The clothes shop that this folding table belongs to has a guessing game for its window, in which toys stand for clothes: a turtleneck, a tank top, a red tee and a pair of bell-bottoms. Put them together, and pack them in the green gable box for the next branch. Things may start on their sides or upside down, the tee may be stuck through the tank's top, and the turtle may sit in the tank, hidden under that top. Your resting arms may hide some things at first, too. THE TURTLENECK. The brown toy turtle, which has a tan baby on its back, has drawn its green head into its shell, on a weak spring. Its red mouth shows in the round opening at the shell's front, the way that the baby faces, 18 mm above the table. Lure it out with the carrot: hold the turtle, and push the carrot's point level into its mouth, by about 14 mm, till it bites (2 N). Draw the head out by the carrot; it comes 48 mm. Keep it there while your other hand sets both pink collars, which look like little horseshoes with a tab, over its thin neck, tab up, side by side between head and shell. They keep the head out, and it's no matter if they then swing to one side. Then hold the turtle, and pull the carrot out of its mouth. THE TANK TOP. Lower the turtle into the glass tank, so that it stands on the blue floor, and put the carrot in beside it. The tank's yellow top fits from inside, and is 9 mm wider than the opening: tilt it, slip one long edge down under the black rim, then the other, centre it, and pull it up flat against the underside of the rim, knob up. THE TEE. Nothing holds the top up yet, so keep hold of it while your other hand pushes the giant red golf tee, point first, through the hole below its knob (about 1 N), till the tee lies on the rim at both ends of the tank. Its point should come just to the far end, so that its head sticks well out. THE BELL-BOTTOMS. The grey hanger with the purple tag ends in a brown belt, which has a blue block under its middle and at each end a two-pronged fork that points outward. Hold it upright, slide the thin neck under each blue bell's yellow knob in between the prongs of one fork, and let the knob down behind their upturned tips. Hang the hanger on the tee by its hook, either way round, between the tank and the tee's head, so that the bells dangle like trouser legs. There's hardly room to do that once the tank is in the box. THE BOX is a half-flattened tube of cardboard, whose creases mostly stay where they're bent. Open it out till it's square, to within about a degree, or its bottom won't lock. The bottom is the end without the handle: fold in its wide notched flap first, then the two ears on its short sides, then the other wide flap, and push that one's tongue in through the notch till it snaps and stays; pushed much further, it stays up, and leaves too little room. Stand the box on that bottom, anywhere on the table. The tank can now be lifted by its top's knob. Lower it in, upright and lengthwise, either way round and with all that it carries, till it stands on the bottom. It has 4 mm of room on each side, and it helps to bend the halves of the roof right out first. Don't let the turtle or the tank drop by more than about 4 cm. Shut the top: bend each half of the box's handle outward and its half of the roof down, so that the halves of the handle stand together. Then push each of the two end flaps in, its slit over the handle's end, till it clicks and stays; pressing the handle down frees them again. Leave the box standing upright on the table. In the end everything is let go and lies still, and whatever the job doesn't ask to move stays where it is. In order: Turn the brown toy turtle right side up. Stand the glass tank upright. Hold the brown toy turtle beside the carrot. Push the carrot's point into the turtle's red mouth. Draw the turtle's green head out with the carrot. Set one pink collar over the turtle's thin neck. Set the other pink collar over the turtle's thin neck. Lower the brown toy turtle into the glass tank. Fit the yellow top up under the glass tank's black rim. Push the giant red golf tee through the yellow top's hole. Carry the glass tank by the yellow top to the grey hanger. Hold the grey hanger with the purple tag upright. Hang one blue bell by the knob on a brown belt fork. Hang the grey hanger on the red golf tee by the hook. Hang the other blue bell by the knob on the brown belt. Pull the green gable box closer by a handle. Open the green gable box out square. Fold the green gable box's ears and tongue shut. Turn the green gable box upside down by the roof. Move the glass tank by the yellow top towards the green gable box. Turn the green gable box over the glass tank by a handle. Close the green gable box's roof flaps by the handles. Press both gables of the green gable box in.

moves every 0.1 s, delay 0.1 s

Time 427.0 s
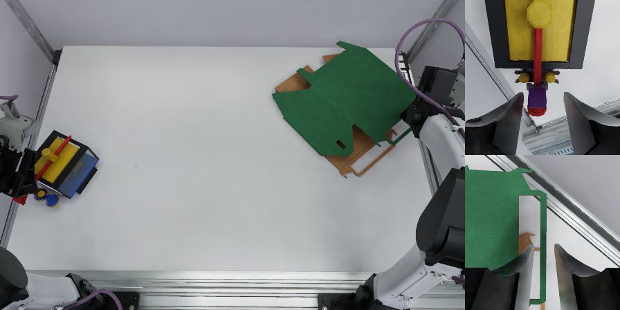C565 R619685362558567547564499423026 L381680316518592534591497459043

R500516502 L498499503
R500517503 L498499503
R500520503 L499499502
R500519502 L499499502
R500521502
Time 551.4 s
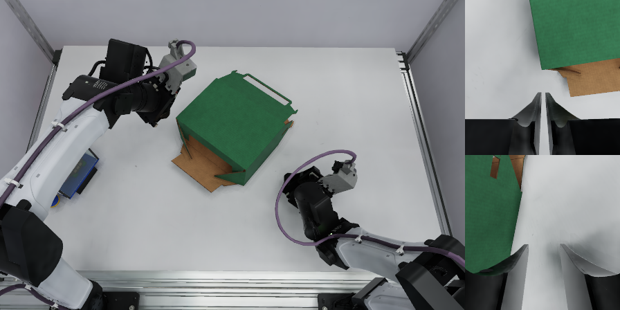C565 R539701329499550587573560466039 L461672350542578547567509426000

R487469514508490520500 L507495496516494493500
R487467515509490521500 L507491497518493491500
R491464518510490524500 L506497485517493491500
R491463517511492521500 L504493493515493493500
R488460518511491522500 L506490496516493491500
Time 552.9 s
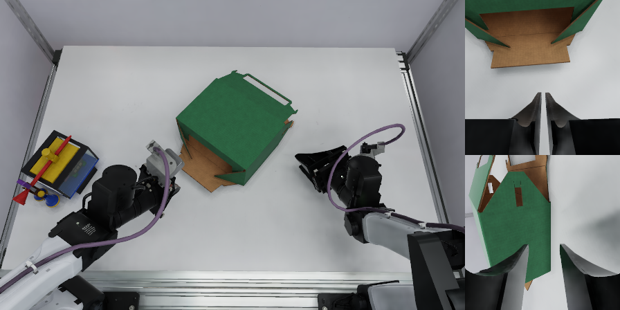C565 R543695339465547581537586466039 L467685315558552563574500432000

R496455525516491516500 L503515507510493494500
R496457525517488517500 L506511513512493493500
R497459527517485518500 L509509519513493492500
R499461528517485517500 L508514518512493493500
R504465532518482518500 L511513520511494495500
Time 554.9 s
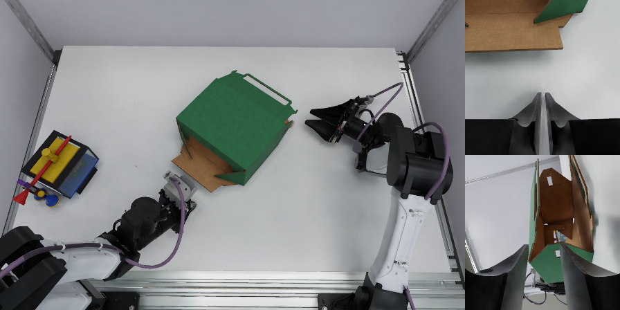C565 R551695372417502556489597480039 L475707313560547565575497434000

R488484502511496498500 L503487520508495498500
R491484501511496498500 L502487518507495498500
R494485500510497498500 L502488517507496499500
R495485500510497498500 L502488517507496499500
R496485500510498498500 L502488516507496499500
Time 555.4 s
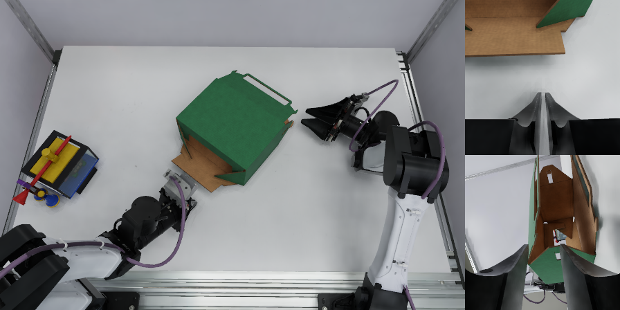C565 R549695372416502555489597480039 L475707314559546566575497434000

R496485500510498498500 L502488516507496499500
R496485500510498498500 L502489516506496499500
R496485500510497498500 L502489515506496498500
R496485500510498498500 L502489515506497498500
R496485500510498498500 L502489515506497499500
R496486499510498498500 L502489515506497499500
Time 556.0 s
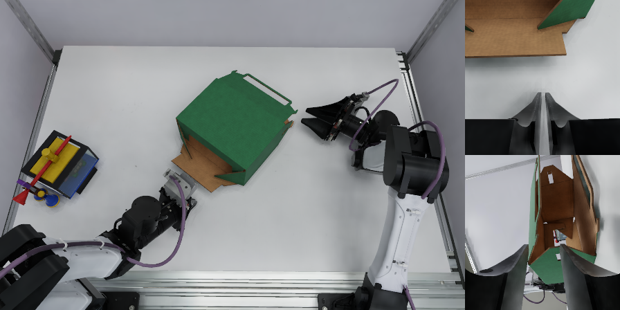C565 R549694372416502555489598481039 L475707314559546567576497435000

R496486499509498499500 L503489514506497499500
R496486499509498498500 L502489515506497499500
R496486499509498498500 L502489515506497499500
R496487499509498498500 L502489515506497499500
R496486499509498498500 L502489514506497499500
R496486499509498498500 L502489514506497499500
R496486499509498498500 L502490513506497499500
R496486499509498498500 L501492511505497499500
R496486499509498498500 L501492511505497499500
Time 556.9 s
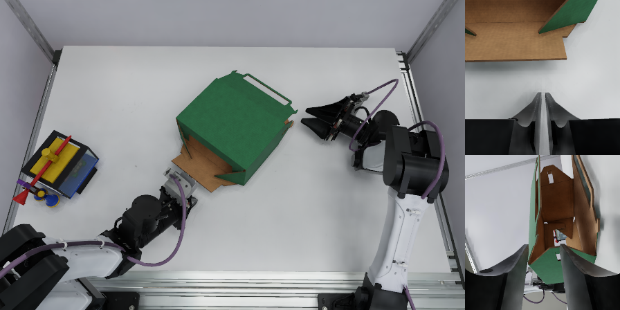C565 R549694372416502554489598481039 L475706315559545567576498435000

R497487499509498499500 L501493511505497499500
R498488499508498499500 L501493511505498499500
R499490500507499499500 L501493510505498499500
R500494499503499499500 L501493510504498499500
R500496499 L501493509504498499500
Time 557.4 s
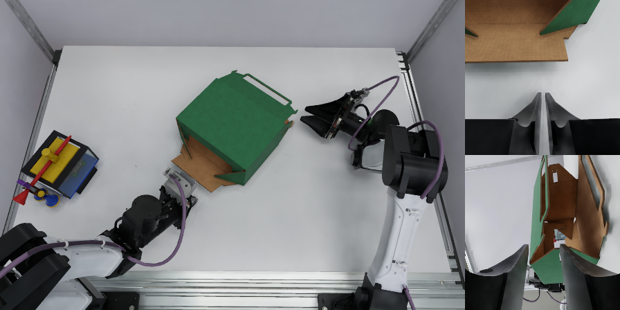C565 R548692372416499554491599488039 L475706315559544568576498435000

R500496499 L501493509504498499500
R500496499 L501493509504498499500
R500496499 L501493509504498499500
R500496499 L501493509504498499500
R500496499 L501493509504498499500
R500496499 L501493509504498499500
R500496499 L501494509504498500500
R500496500 L501495507503499500500
R500496500 L500497504
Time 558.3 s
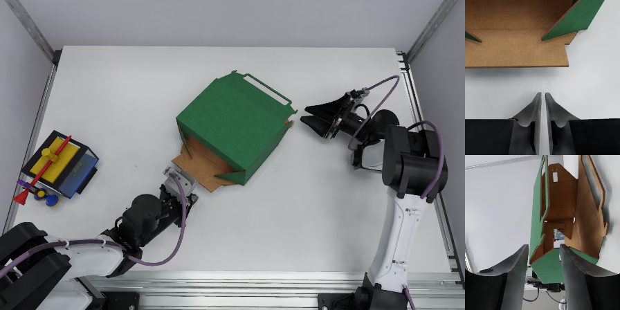C565 R548692372416499554491599488039 L476704317558542570577499436000

R500496500 L499499502
R500496500
R500496500
R495496503
R490495507501499500500
R484496510
R481496513
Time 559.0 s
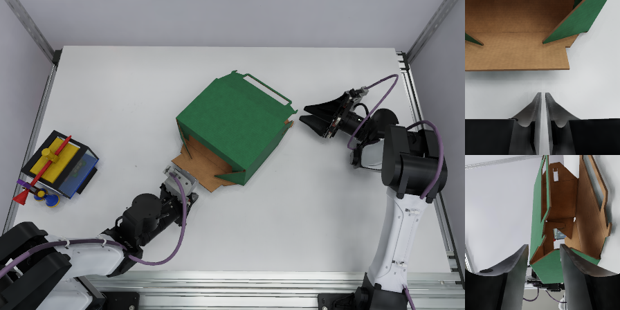C565 R546691373414498552492599489039 L476704317558542570577499436000

R481499514
R483501516498501501500
R489498516499503500490
R494494515500503499490
R500492512500504498493
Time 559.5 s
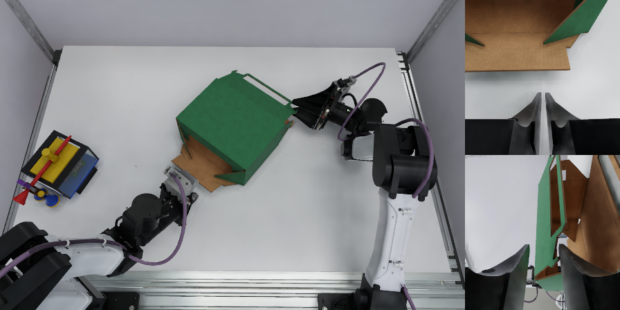C565 R538688376413498548493599491030 L476704317558541570577500436000

R503485511502504497500
R504477510504504496500
R505473509506504496500
R504474507508503495500
R503477506508503494500
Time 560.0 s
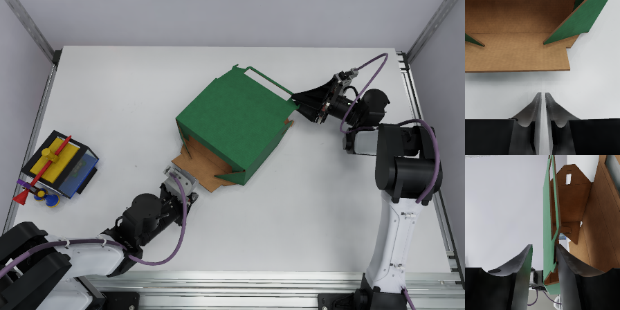C565 R538680377413499549497600496030 L476704317558541570577500436000

R503481505508503493500
R503481504508503493500
R501493502505503496500
R500506501501503499500
R498519499498503501500
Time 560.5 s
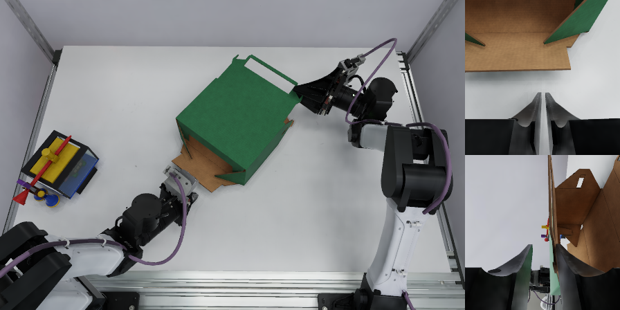C565 R538674377413500549503600505030 L476704317558541570577500436000

R496526497496503502500
R492528492495503503492
R489530488493503503492
R491528490493502503494
R491525490493502503500
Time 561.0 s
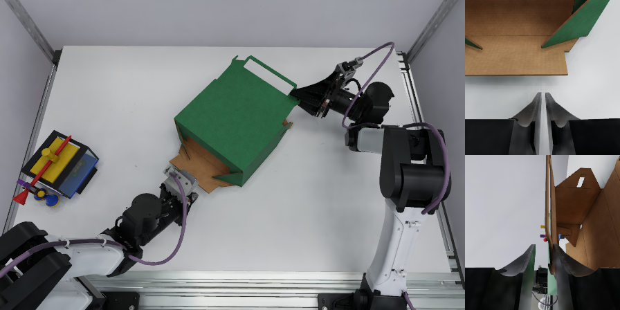C565 R535677375413500549502600505022 L476704317558541570577500436000

R493520492495503502500
R494521491494504502500
R496520493494504502500
R496515494496503502500
R496512494497503502500
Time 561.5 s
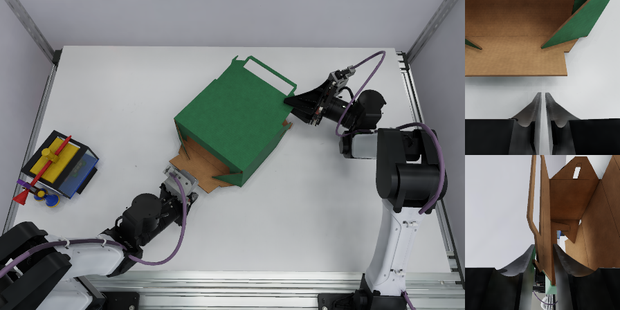C565 R533679372413500549502600503022 L476704317558541570577500436000

R496512493496503502500
R495512491496503502500
R496510493496503502500
R499508496497503502500
R500506498498503502500
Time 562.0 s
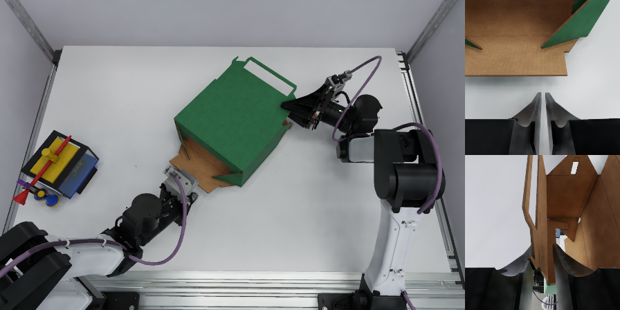C565 R531681370413500549501600501022 L476704317558541570577500436000

R501505498498503502500
R501506498498503502500
R501507498497503501500
R501507498497503501500
R501508498497503501500
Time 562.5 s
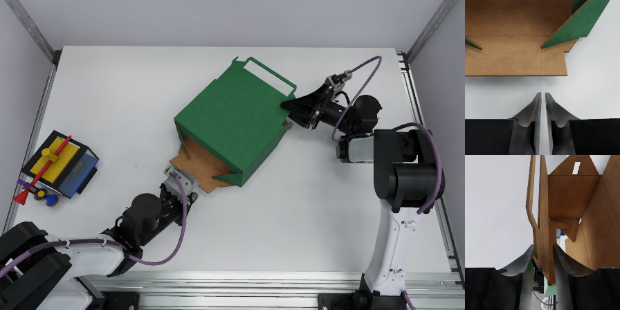C565 R531681370413500549501600502022 L476704317558541570577500436000

R501508498497503501500
R501507498497503501500
R501508498497503501500
R501507498497503501500
R501507498497503501500
R499507497498503500500
R497507497499503499500
R495506496500504499500
R494504496502504498500
R496505497501504498500
R499505498500504499500
R502506499499504499500
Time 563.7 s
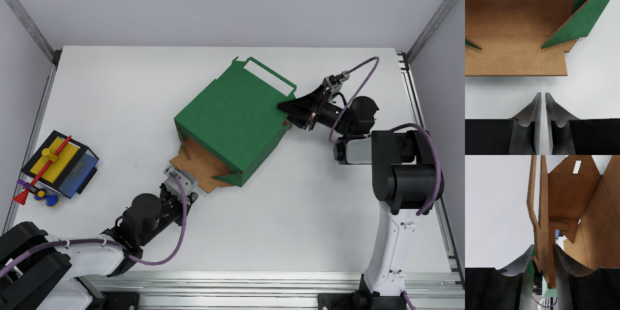C565 R528680369413500550503600505022 L476704317558541570577500436000

R502507499498503500500
R502508499498503500500
R502507499498503500500
R502507499498503500500
R502507499498503500500
R502507499497503500500
R502507499497503500500
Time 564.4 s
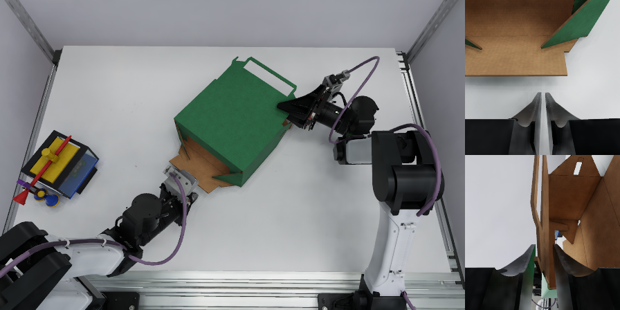C565 R529680369414500551503600505022 L476704317558541570577500436000

R502506499498503500500
R502505499
R501505499
R501505499
R501504499
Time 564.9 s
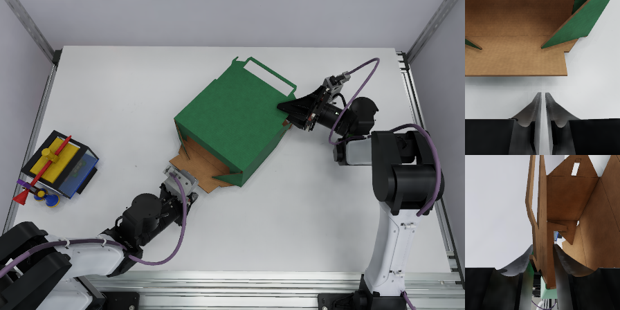C565 R529681369414500551503600505022 L476704317558541570577500436000

R501504498
R501504498
R501504498
R501504499
R501504499
R501503499
R501502499
R501502499
R501502499
R501502499
R501502499
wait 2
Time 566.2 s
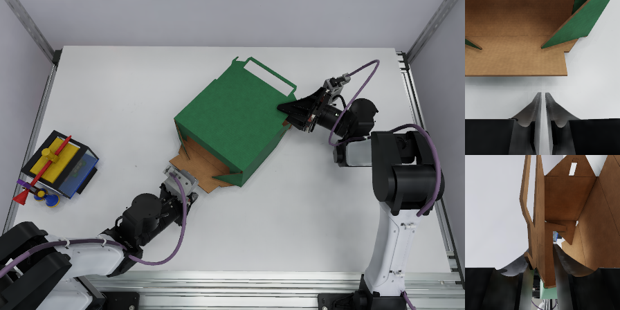C565 R529682369415501552503600504022 L476704317558541570577500436000

hold
R500501500500500500477
R500500500500500500477
R500499500500500500486
hold
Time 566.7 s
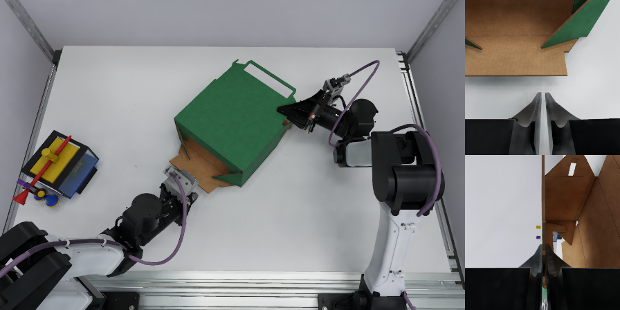C565 R529682369415501552503600503003 L476704317558541570577500436000

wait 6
L505499504
L511497507
L516495512
L519492514
L519493512500499500500
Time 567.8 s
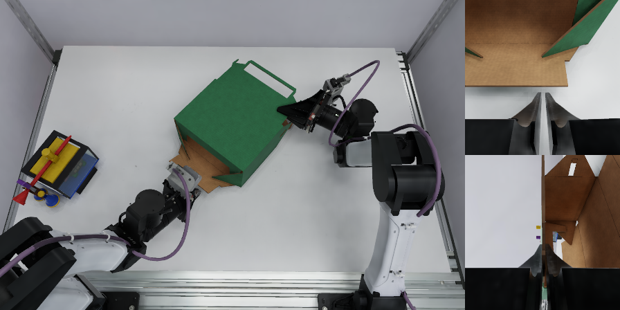C565 R529682369415501553503600503003 L479702321558540571577500437000

L518495510500500500500
L519490511502500498500
R499502498 L519483514504500495500
R499502497 L521478517507500493500
R499502497 L523475518509500491500
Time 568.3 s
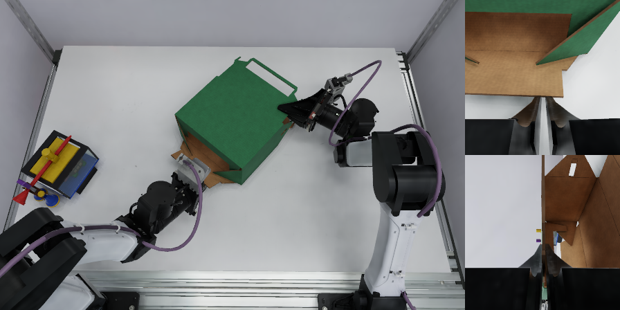C565 R530681370417501555504600504003 L482703325556542571578501437000

R497502496500497500497 L521476515509501491500
R497502496500497500497 L520475515510501490500
R497502496500497500497 L519475515510501490500
R497503496500497500497 L520476516510501490500
R497502496500497500497 L518477513509501491500
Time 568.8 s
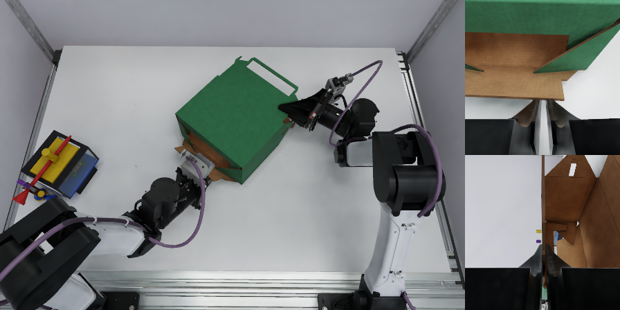C565 R530681370417501555504600504003 L486701329558535573578501438000

R497502496500497500497 L516478512508501492500
R497502496500497500497 L515480511508501492500
R497502496500497500497 L516480512508501492500
R497502496500497500497 L516481512508501492500
R497502496500497500497 L514480511508501493500
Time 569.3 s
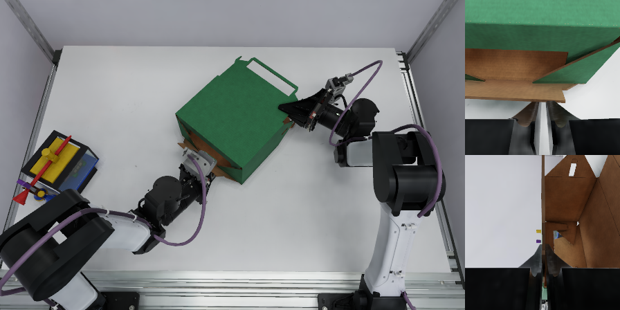C565 R530681370417501555504600504003 L488700332559529575578501438000

R497502496 L512480509507501494500
R498502496 L511479507506501494500
R498502496 L511478507506501494500
R498502496 L511478507506501494500
R498502496 L511478507506501494500
R498502496 L511478507506501494500
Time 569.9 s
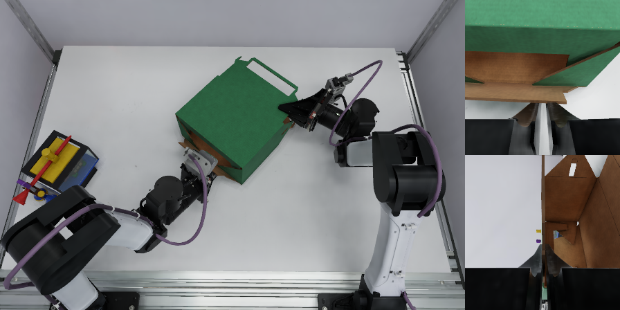C565 R530681370417501555504600504003 L488701332559529575578501438000

R498502496 L510478507506501494500
R498502497 L509480506506501494500
R499502498 L507483504505500495500
R499503500 L505487503504500496500
R500503501 L504490502503500497500
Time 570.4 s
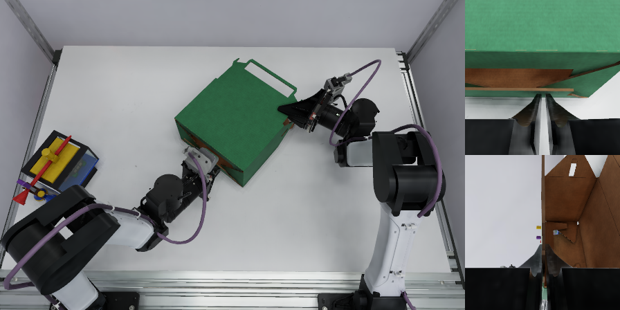C565 R529681369415501552503600504003 L490698333561525575578500437000

R500503502 L504491502503500498500
R500503502 L504491502503500498500
R500503502 L504491502503500498500
R500503502 L504491502503500497500
R500503502 L504491502503500497500
R500503502 L503492502502500498500
R500503503 L503494501
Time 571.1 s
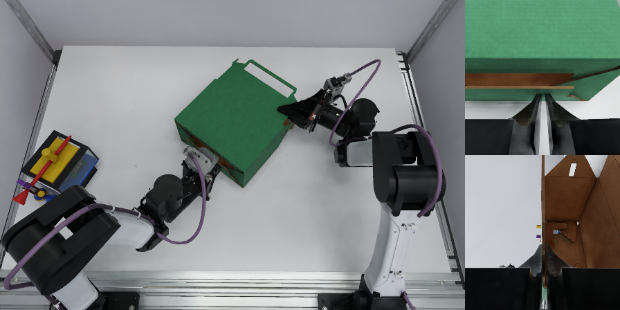C565 R529681369415501552503600504003 L491696334561523576578500437000

R500503503 L502496500
R500503503 L502497500
R500503503 L501498500
R500503503 L501498499
R500503503 L501498499
R500502502 L501498499
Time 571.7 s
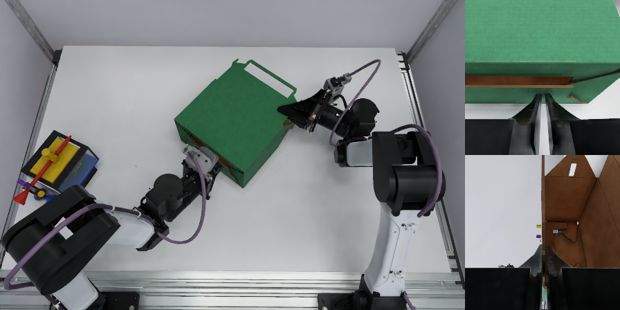C565 R529681369415501552503600504003 L491696334561522576578500437000

R500501502 L501498499
R500500502 L501498499
R500499502 L501498499
R500500502 L501498499
R500499502 L501498499
R500499502 L501498499
R500499502 L501498499
R500499502 L501498499
R500500502
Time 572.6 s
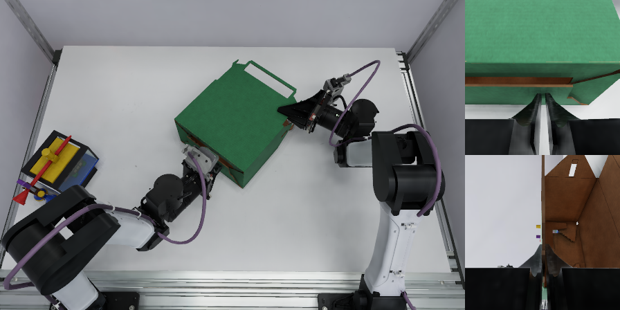C565 R529682369415501552503600504003 L491696334561522576578500438000

R500500502
R500500502 L502499503
R500499502 L504499506501500499500
R500499502 L503500506
R501499502 L503503506
R501500502 L502508506
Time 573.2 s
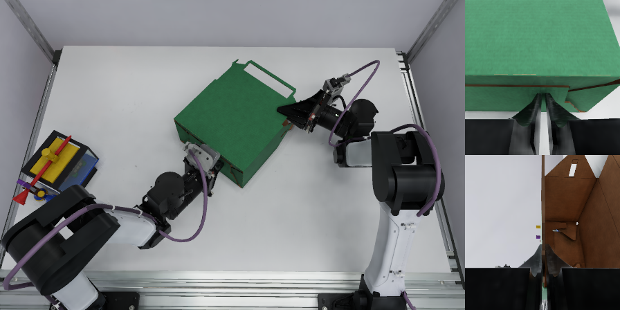C565 R529682369415501552503600504003 L492694336561520577578500438000

L502508507
L503509508
L504509509500501500500
L503509509
L502509507
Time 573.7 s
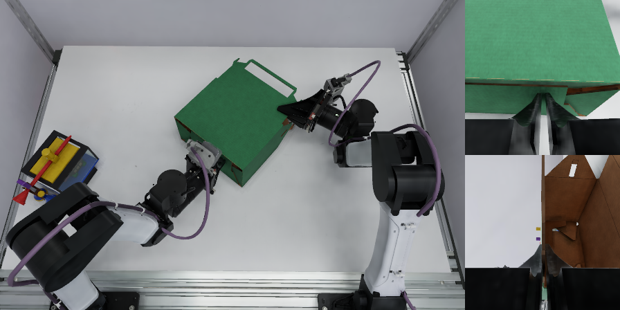C565 R529682370416501554504600504003 L494693338561519577579500438000

L501509503
L501509502
L501509502
L501510502
L501510502
L501509502
L501509502
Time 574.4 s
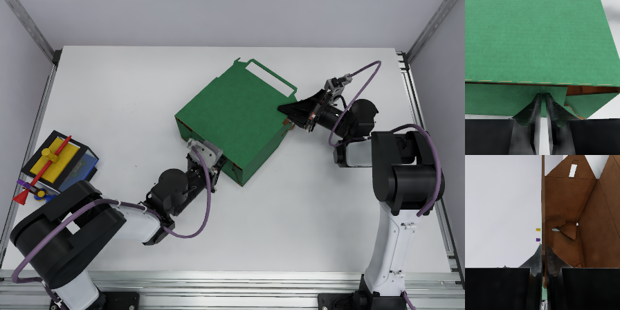C565 R529682370416501554504600504003 L494693338561518577579500438000

R499500498 L501510502
R499499498 L501509502
L501509502
L501509501
L501510502
L501509504
L500509507
L501509509499503501500
L500509510499504501500
L499509509499503501500
L497512505498502502500
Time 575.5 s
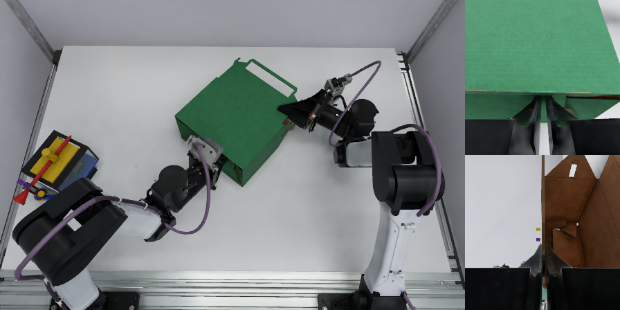C565 R529682370416501554503600504003 L495693340564517575577499436000

L497513504498500503500
L496512504498500503500
L496513504498500503500
L496513504498500503500
L496513504498500503500
L496513504498500503500
L496513504498500503500
L496512504498500503500
L496512504498499503500
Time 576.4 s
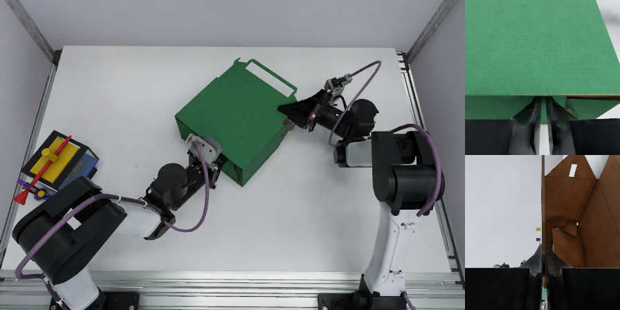C565 R529682370416501554503600504003 L495693340564517574576499435000

L496511502499499502500
L495510501499499502500
L495510501499499502500
L495510501498499503500
L495510501498498503500
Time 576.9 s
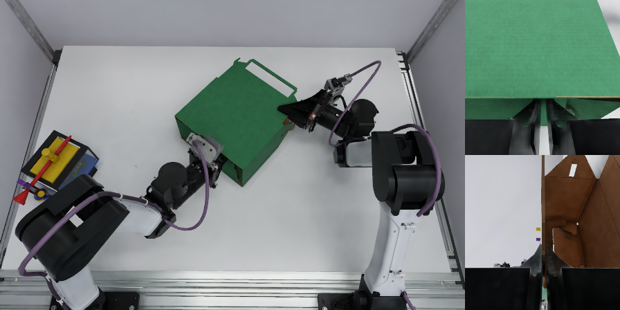C565 R529682370416501554503600504003 L495693341565517574575499434000

L495510501498498503500
L495510501498498503500
L495510501498499502500
L495510500498499502500
L496510500498499502500
L495510500498499502500
L493509497498499502500
L491509494498499502500
L489509492498499503500
L486509489498499502500
L484509486498499502500
L482508483498499502500
R501499502 L480506482498499503500
R502499505501503500497 L478504481498499503500
R504499507501505500497 L475503481497499503500
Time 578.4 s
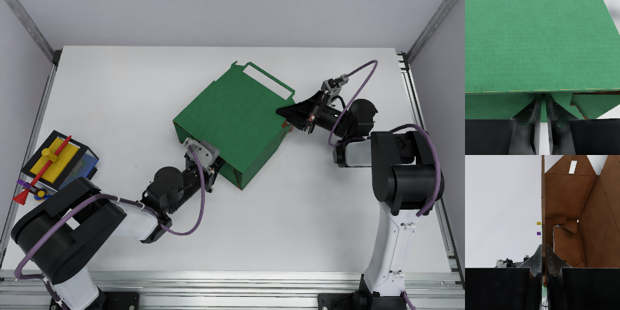C565 R527682367412501548503600502003 L492694337564518574576500434000

R507499509501506500497 L474504482497498503500
R509499512502508500497 L475506483496499504500
R510499513502509500497 L480510483496500504500
R511499515502510500497 L482513483495500505500
R511499516502511500497 L483514483495500505500
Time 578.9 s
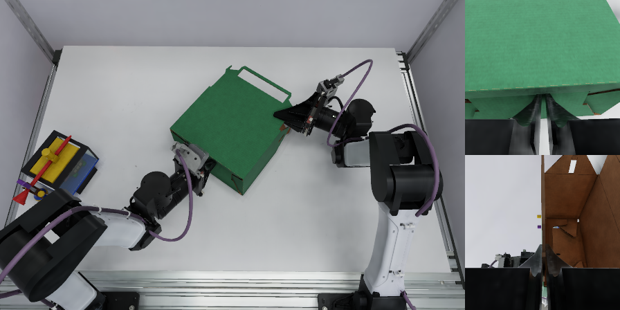C565 R526682365410501544503600502003 L487691335563518575577500436000

R513498518502512500497 L483514483494500505500
R514499519502512500497 L482514483494500504500
R514499520502513500497 L482515483494501505500
R514498520502513500497 L484518483494501505500
R514499521502513500497 L488518484494501505500
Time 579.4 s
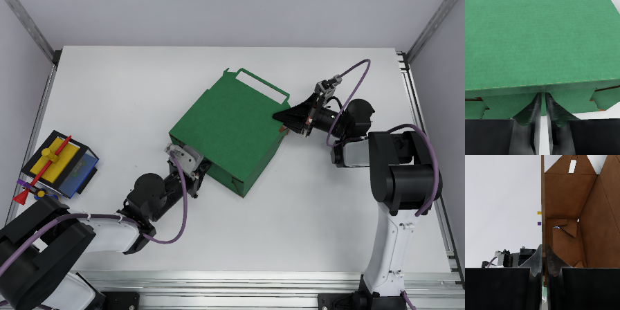C565 R526682364409501542502600502003 L484690333562519576577501436000

R515499521502514500497 L490518485494501504500
R515498521502514500497 L491518485494501504500
R515498521502514500497 L491517485495501504500
R515499521502514500497 L491516486495501504500
R515499521502514500497 L491516486495501503500
R515498521502514500497 L491515486495501503500
R515498521502514500497 L492515486495501503500
R515498521502514500497 L491515486495501503500
R514498521502514500497 L491515486495501503500
R514499521502514500497 L491515486495501503500
R514499521502514500497 L491515486495501503500
R514499521502513500497 L491515487495501503500
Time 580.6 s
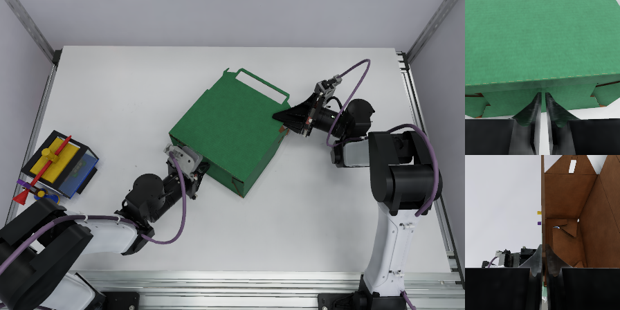C565 R526682364409501542502600502003 L483692332563521575577501436000

R514498520502513500497 L493513489496501503500
R514498521502514500497 L496508494497500502500
R514498521502514500497 L498505496
R514499521502513500497 L498505496
R514499520502513500497 L498504496
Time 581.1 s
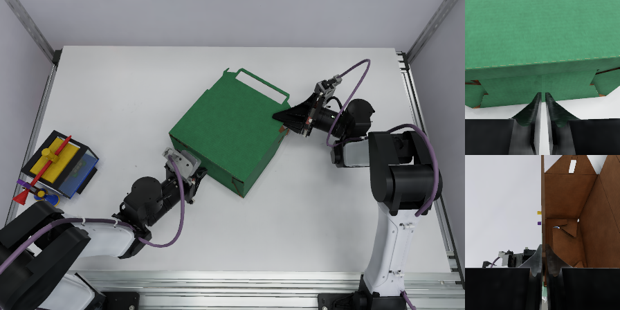C565 R526682364409501542502600502003 L482693330563524574576500436000

R514499521502514500497 L498504497
R514498521502514500497 L498504497
R514498521502514500497 L498504497
R514498521502513500497 L498504497
R514498520502513500497 L498504497
R514498521502514500497 L498504497
R514499521502514500497 L498504497
R514498521502513500497 L499503497
R514499521502513500497 L499501498
R514499521502514500497
R514498521502514500497
